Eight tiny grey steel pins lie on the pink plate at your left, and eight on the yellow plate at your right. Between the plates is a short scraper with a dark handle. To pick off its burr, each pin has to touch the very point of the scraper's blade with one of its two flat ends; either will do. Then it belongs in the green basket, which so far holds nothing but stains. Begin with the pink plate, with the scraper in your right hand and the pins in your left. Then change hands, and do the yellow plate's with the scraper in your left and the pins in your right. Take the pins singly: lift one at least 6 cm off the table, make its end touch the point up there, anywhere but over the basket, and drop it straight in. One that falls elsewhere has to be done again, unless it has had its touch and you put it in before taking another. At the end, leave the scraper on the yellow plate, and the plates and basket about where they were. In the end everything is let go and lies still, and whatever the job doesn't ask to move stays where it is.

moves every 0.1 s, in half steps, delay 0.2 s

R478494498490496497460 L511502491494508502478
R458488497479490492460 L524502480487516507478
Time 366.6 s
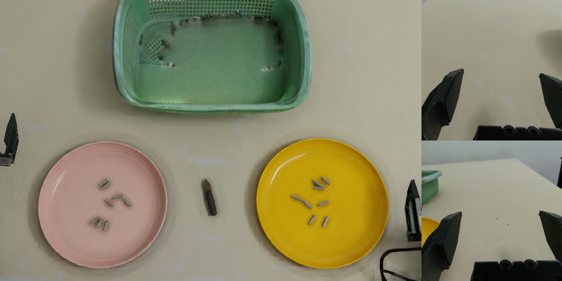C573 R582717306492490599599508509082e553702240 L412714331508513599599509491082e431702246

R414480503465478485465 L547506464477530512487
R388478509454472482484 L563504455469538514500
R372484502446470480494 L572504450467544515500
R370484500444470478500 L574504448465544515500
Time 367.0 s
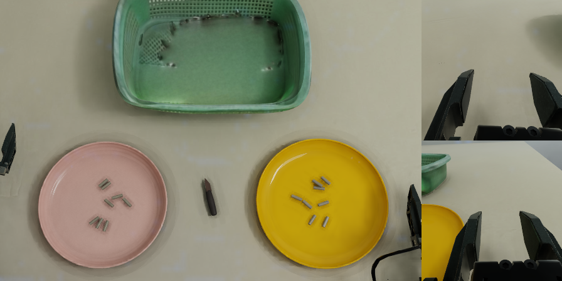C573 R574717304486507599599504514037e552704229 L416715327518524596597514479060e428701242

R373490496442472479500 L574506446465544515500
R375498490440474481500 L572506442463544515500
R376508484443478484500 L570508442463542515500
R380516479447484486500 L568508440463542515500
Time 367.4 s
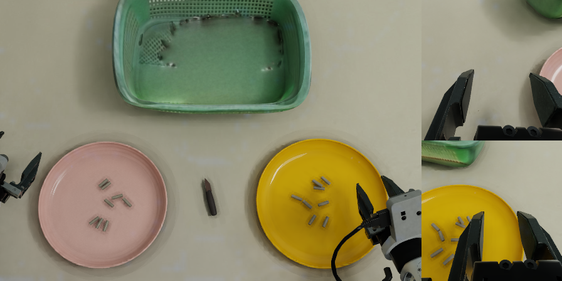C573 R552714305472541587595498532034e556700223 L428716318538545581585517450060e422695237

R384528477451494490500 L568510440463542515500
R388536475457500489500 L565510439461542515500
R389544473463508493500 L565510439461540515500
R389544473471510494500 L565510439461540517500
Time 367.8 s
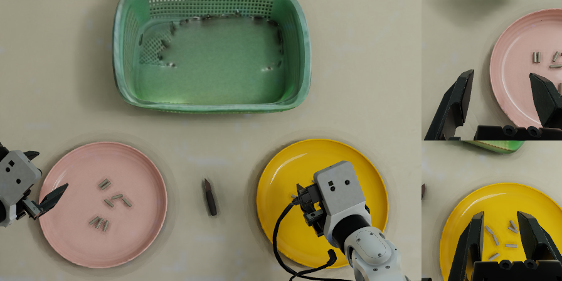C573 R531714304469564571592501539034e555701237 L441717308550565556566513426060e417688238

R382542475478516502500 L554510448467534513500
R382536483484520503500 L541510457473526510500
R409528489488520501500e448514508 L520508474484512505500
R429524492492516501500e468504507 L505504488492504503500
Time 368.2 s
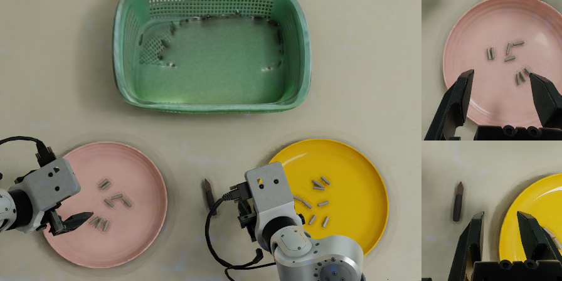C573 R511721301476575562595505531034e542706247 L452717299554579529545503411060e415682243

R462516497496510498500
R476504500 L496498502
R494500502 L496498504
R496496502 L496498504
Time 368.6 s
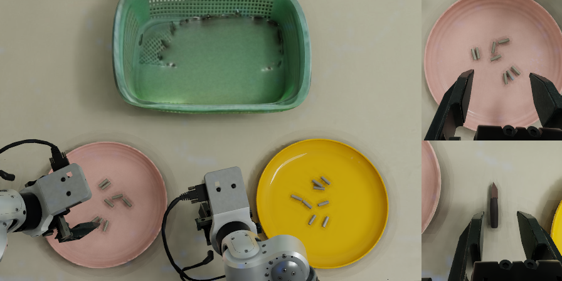C573 R500725300481578560597506523034e535708248 L454718297553581523541499409060e415681245

R496496502 L496498504
R496496502 L498498502
R496496502 L498496502
hold
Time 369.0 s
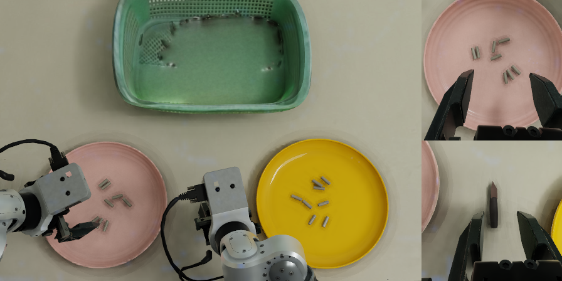C573 R500725300482578560597505522034e535708248 L453719297553582523542498409060e415681245

hold
hold
hold
R498506500500498500489
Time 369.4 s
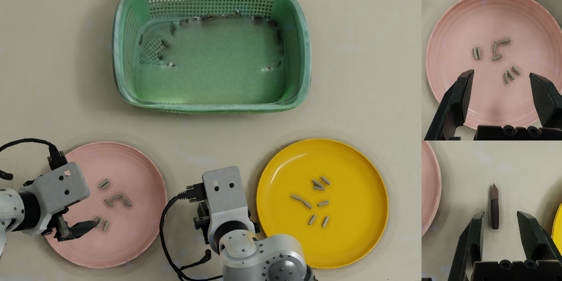C573 R499725300482577561597506522034e534708248 L453718297553581523542499409060e415681245

R494512500500496500489
R494514500500496500493
R496516498
R496516498500496500500
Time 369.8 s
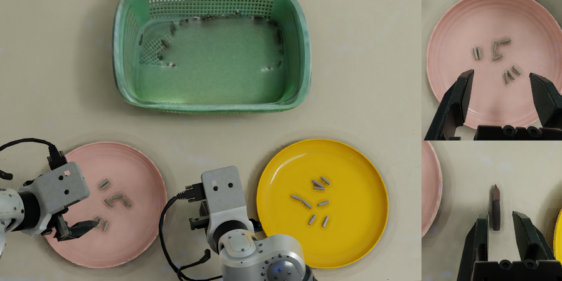C573 R499725300481577561597506523024e535708248 L453718297553581523542499409060e415681245

R496516498e514496499
R498516498
R496516496
R496512498
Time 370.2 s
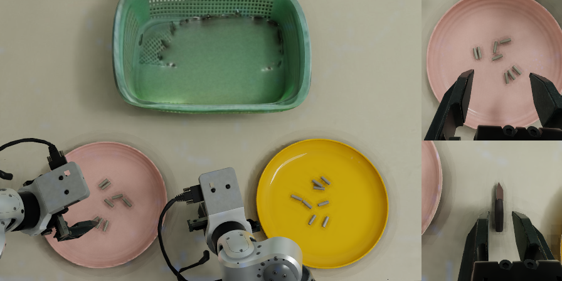C573 R498728300480577560597506525024e536708247 L453718297553581523542499409060e415681245

R500514498
R502516498498498500500
R502514498
R502516498
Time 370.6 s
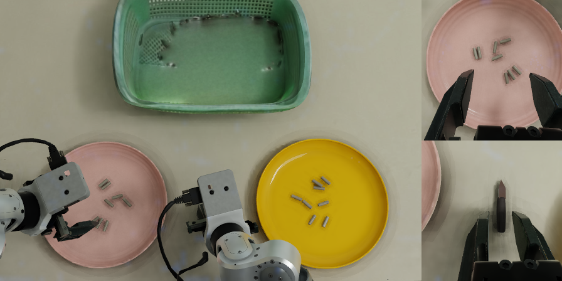C573 R498730300479577560596506526024e537708247 L453718297553581523542499409060e415681245

R502516496
R502514496
R502514498
R502516498
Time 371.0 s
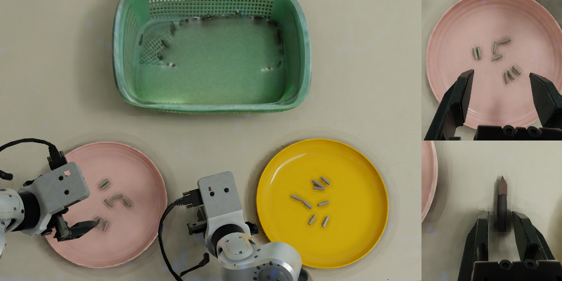C573 R498732300478577559596507527024e538708246 L453718297553581523542499409060e415681245

R500500500
R500500500500500500500
hold
hold
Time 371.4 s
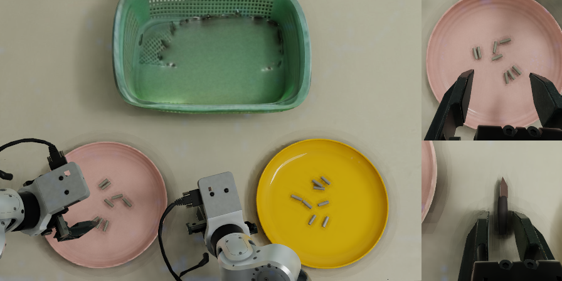C573 R497733300478577561596507526023e538708245 L453718297553581523542499409060e415681245

hold
hold
R502502498500500500476
R502504498500500500476
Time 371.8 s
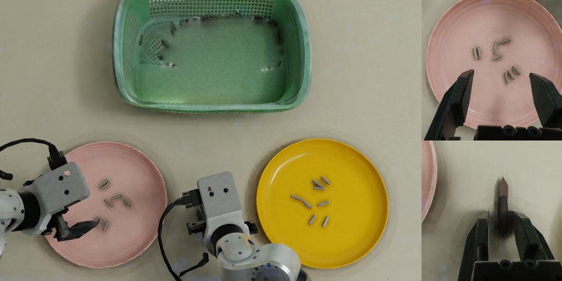C573 R497733300478577560596507526023e538708246 L453718297553581523542499409060e415681245

R500502500500500500489
R500502500500500500490
R500502500500500500490
R502502500500500500490
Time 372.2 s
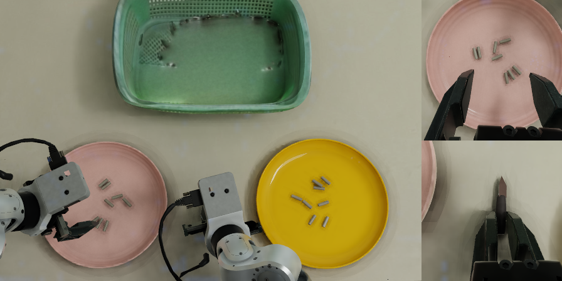C573 R497733300478576561596507526010e538708245 L453718297553581523542499409060e415681245

R500486500
R500470502
R503452508509492491490
R501440514523482486490
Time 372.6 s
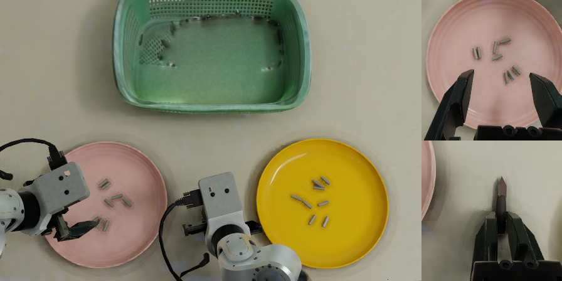C573 R498733300478577560596506526010e538708246 L453718297553581523542499409060e415681245

R505446516538470477490
R507456515546464470490
R507462517553460464490 L504504502500510502460
R501460518557458465490 L508506503500522504460
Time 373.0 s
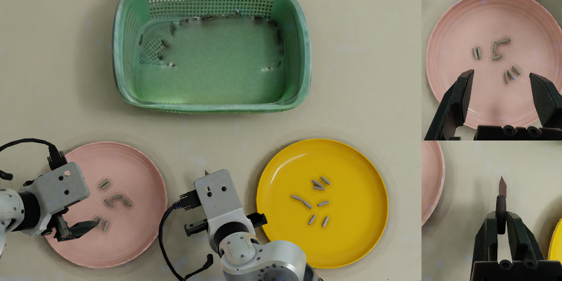C573 R499725302479571568593492537010e541705249 L453718297553581523542499409060e415681246

R501458518559456465490 L513514509503542510466
R497456518561454465490 L513520511503556516486
R497456516561452465490 L515524509501566518495
R497458516561452465490 L514528503499568518500
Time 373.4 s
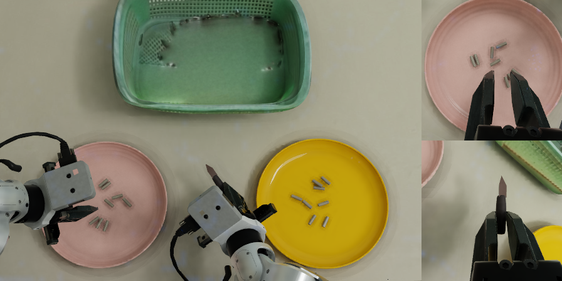C573 R502721304474553581575458551010e553698250 L456718298555582515527500404015e416680249

R497458514561452465490 L514530501499568518500
R497460514561454465490 L514530503501566518500
R501462514561454463490 L513526507504568520500
R501464514561454463490 L513524507504568520500e535490557
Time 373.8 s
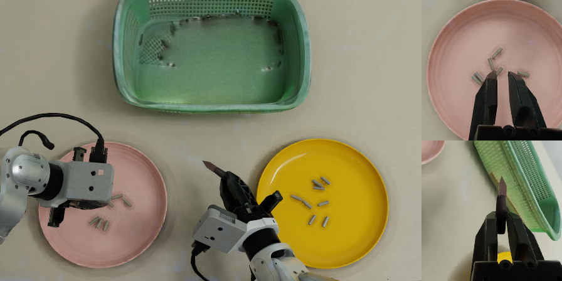C573 R503715307460531586547426548010e561688251 L460721300550587496487502401013e419680259

R503466514561452461490 L511524507504568520500e537484557
R503470512561452461490 L510526505501568518500
R505482510551460466490 L512524501499556514500
R505494508540470475490 L506518506501544514500
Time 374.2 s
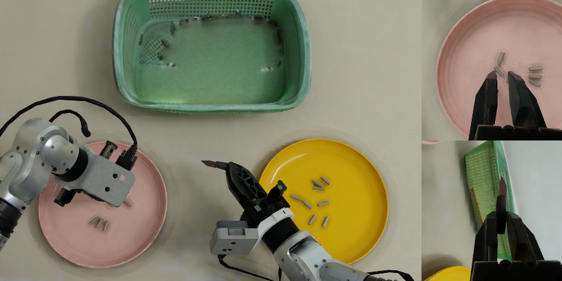C573 R504711309442513580517405528010e564682252 L463724302536591481449502414013e425680268

R505496508525484486490 L498508506503526510500
R503492508514492495490 L500502506502514506500e507484513
R501488508508498499490 L498498504e501484508
R501486508506500502490 L502496502
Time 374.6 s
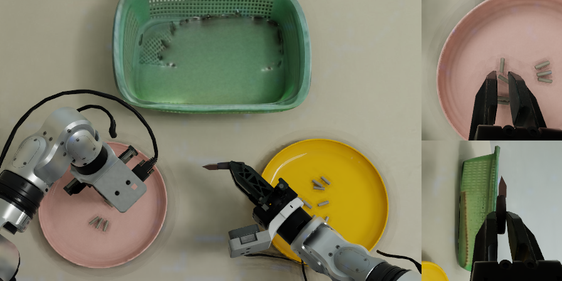C573 R505712310430508571500401510010e564680253 L464727302525593473430498428013e431680273

R501484508506500502490 L506498502
R503484510506502502490 L506496504
R503486508 L504496504
R503490508 L504496504
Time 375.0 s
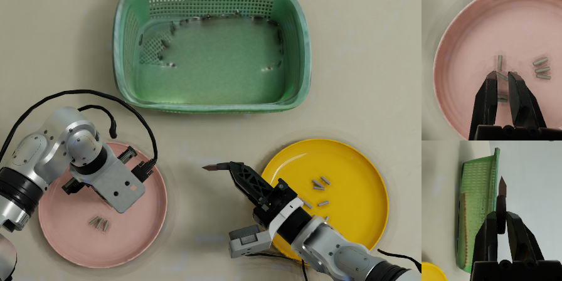C573 R505711310430507571500400509010e564680253 L464728302523593473430497429013e431679274

R502494506
R500496502
hold
hold
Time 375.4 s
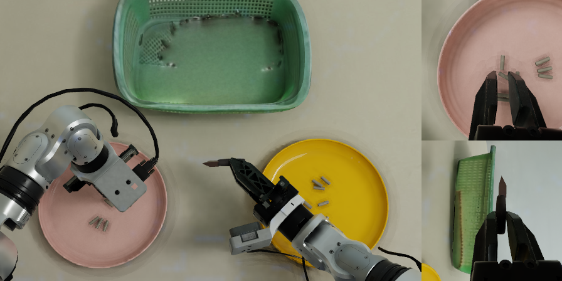C573 R505710311430505572500400508010e564680254 L464727302524593473429498429013e431678274

hold
hold
L504510494496498502500
L505516490494498504500
L505518488494498504500
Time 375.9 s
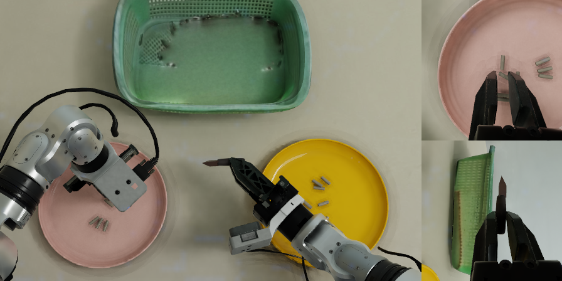C573 R505710311430505572500400507010e564680254 L465727302524593473429498430013e431679274

L499520492
L496522494e500488504
L496522496e500484506
L493520492
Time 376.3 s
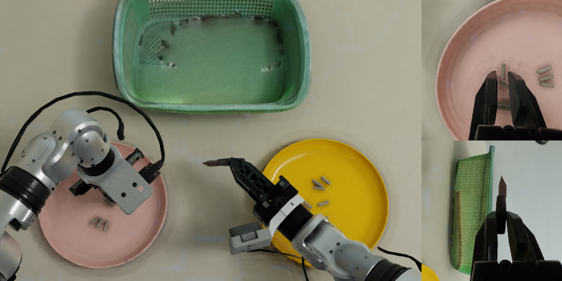C573 R505710311430505572500400507010e564680254 L466729301523593471430496429013e432679275

L495522490
L496514494
L496512494
L496512494
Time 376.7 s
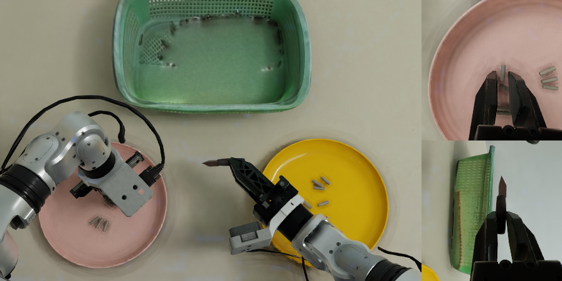C573 R505710311430505572500400507010e564680254 L466732301522593471429495430013e432677276

L496512494498498502487e498488504
L496512494498498502487e498486504
L495514492
L495514492
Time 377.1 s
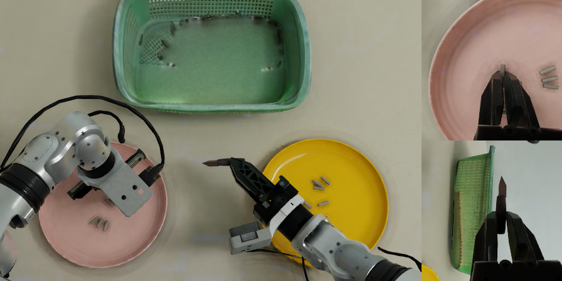C573 R505710311430505572500400507010e564680254 L465732301522593472429495430004e432677276

L495512492
L495512492
L495512492
L495512492
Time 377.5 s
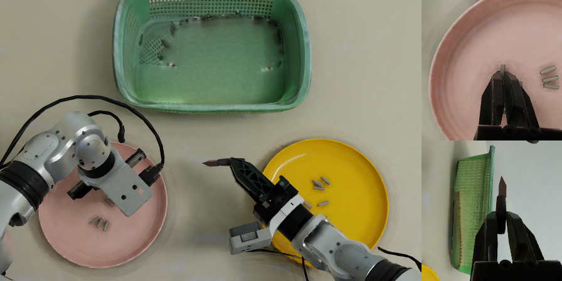C573 R505710311430505572500400507010e564680254 L465732301522593472429496430004e432675276

L495512492
L495512492
L496498494
L498484494498496500497
L512466501511482491497
L527450514527468482497
L546444522542456473497
L556450522548450468497
L558450523549446466497
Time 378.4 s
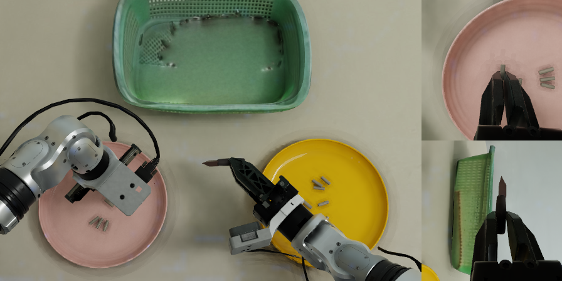C573 R505710311430505572500400507010e564680254 L467726303531594484439507421004e427672273

L558448527551444466497
L554448528551444466497
L550448528552444468497
L546454526546450472497
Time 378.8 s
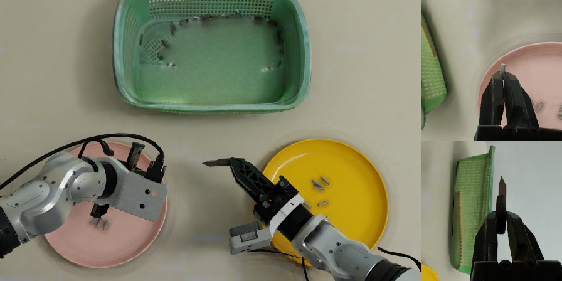C573 R505710311430505572500400507010e564680254 L477717306548584524471541414004e422671267

L546458522540456477497
L533474517525470488497
L523486512514484497497
L503496510506492504497
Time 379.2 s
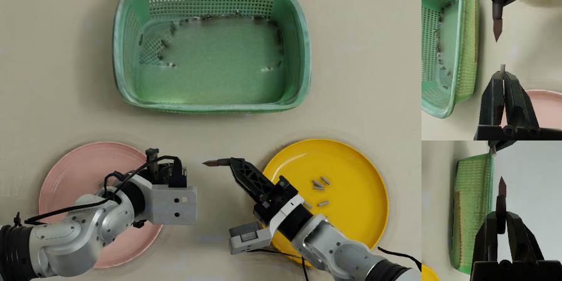C573 R505710311430505572500400507010e564680254 L488710309551566555502563423004e425677269

L498498506
L494500504
L498498504
hold
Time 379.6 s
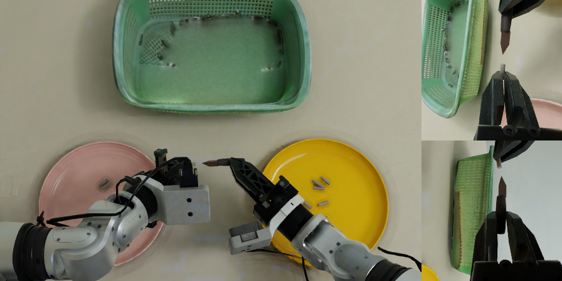C573 R505710311430505572500400507010e564680254 L489709310548564560506566425004e429680272

L498498502
L498498502
L498498502
hold
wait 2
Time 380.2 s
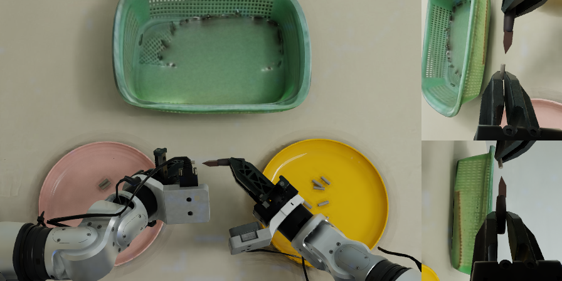C573 R505710311430505572500400507010e564680254 L489709311548563561506567426004e429680272

hold
L506500500
L512498497
L510500499
hold
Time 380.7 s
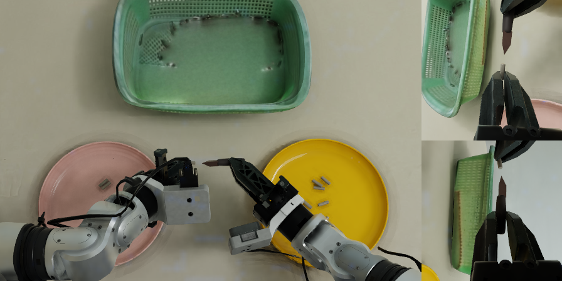C573 R505710311430505572500400507010e564680254 L490709310548564561506566426004e429681272

hold
hold
hold
hold
hold
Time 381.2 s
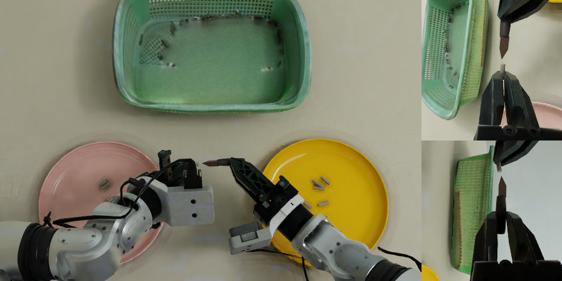C573 R505710311430505572500400507010e564680254 L491709310548564561506566426004e430681272

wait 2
R500502500
R498502498
R496502498
R494502496
R492502497
R492502499
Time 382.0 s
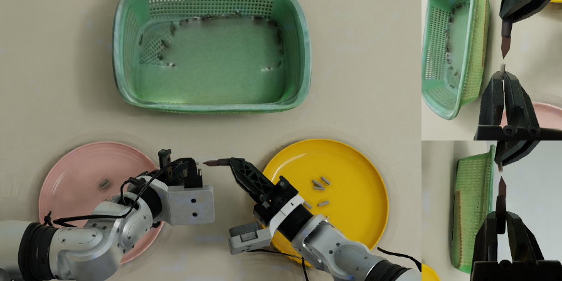C573 R505710311431505572500400507010e564680254 L491709310548564561506567426004e430681272

R492502499
R494502498
R494500498
R496500498
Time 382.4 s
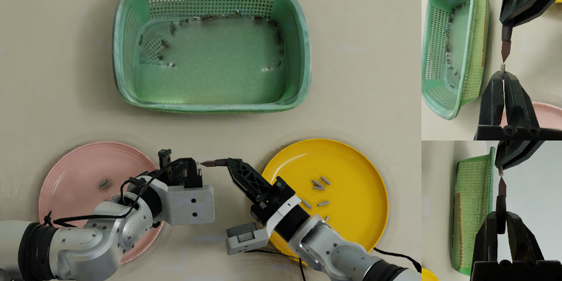C573 R504710311431505572500400507010e564680254 L491709310548564561506567426004e430681272

R496500498
R496500498
R496500498
R496500498
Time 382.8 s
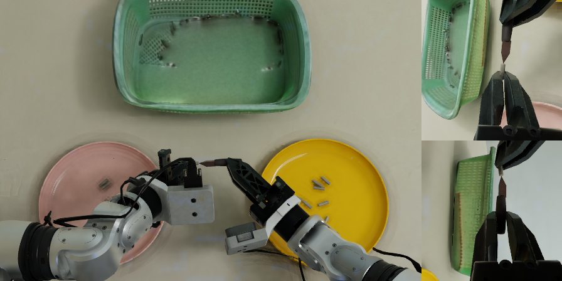C573 R504710311431505572500400507010e564680254 L491709310547564561506567426004e430681272

R498500498
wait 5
R504500500 L492500499
R512498501 L484500497
R512498503 L476496522
R515500507 L472494548
R508500505 L472490578496496496497
R508500505 L476486596493494492497
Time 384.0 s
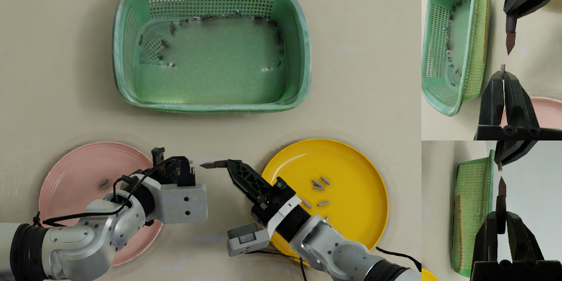C573 R504710310429505570500400508010e564680254 L488709312548564560505566425004e428679271

R508502505 L480490604483486485497
R509500507 L484494606474480482497
R508502505 L490504601460472473497
R506502504 L490510597451464468497
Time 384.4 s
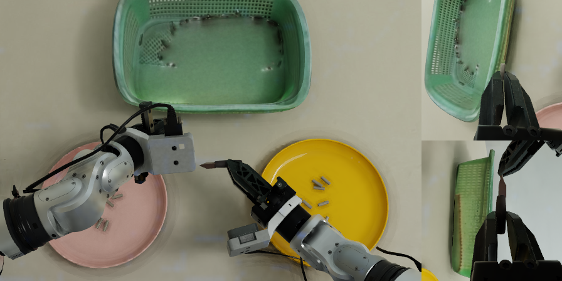C573 R504710310429505571500400507010e564680254 L485708328548565558511561422004e429676274

R504500502 L488512579453466470497
L487508561462470475497
L485502535479482484514
L489498517489490491511
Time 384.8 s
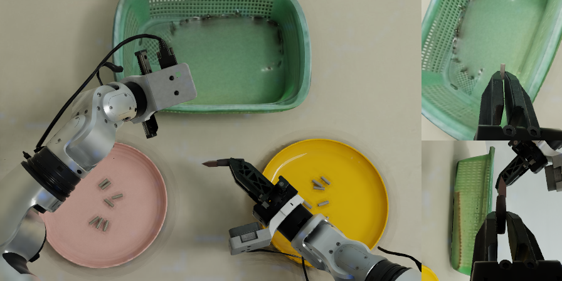C573 R505710311430505571500400507010e564680254 L485710343550571549533537413004e440676281

L494494504498496496507
L500492502
L502492502
L500492502
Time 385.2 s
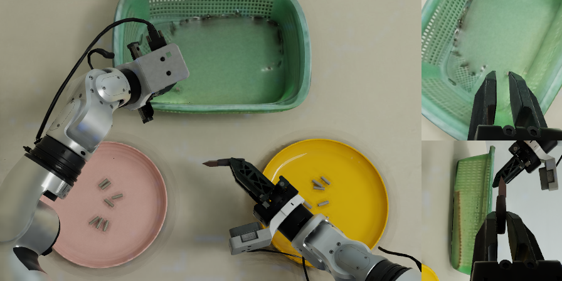C573 R505710311430505571500400507010e564680254 L483711346550572547539529413014e443675282

L500492502
L500496500
hold
hold
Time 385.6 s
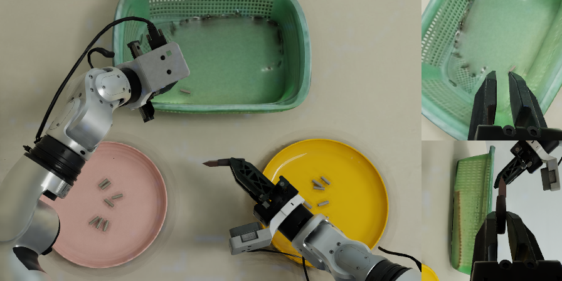C573 R505710311430505571500400507010e564680254 L483710346551572547540529413014e443675282

hold
L488496481496502500500
L477492462494502498500
L460494427488504499500
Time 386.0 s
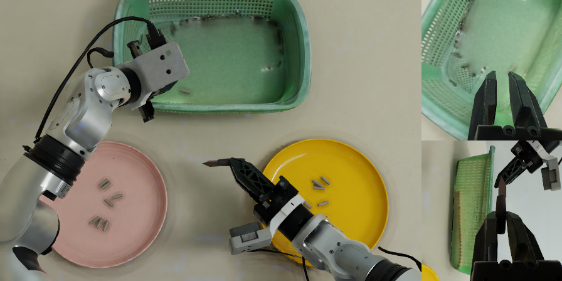C573 R505710311430505571500400507010e564680254 L483710346551572547540529413014e442674282

L454500401482506497500
L451502390480510496500
L457508387479512494500
L457522391477512494500
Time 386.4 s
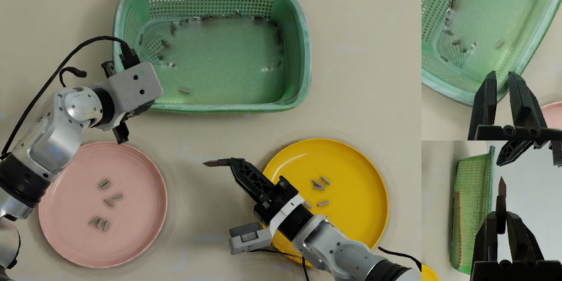C573 R505710311430505571500400507010e564680254 L474709334551575542539523411014e431674275

L458530395477512494500
L463538409479512494500
L465544418483510493500
L473550434485508493500
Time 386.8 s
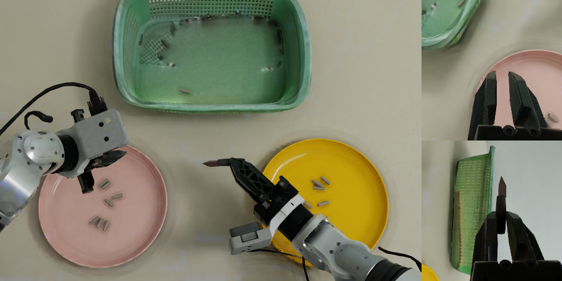C573 R505710311430505571500400507010e564680254 L464714315554579528535509407014e420672264

L473552442488506495500
L485544463492506497500
L486542475494502498500
L491528489
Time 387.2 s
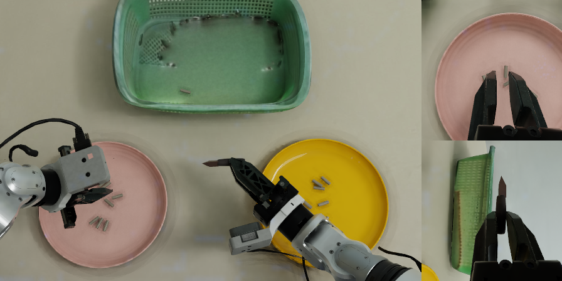C573 R505710311430505571500400507010e564680254 L459722304558580519531500405014e415672256

L491520491
L494512494
L493512492
L493512492
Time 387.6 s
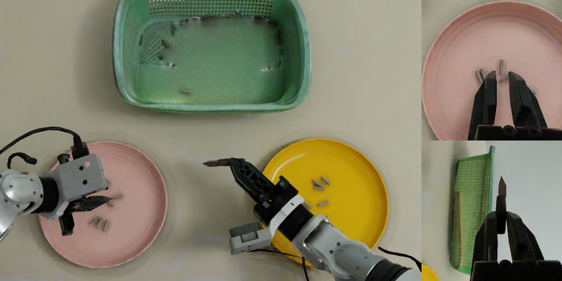C573 R505710311430505571500400507010e564680254 L459725302559579518530499405014e415673255

L493512492
L496508494
L498504496
hold
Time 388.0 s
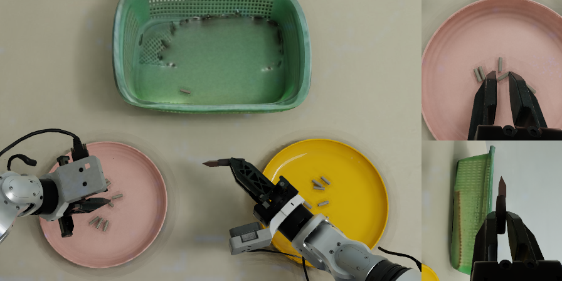C573 R505710311430505571500400507010e564680254 L458726302558579517530498405014e415673254

hold
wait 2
L508508503
L517512507
L519516509
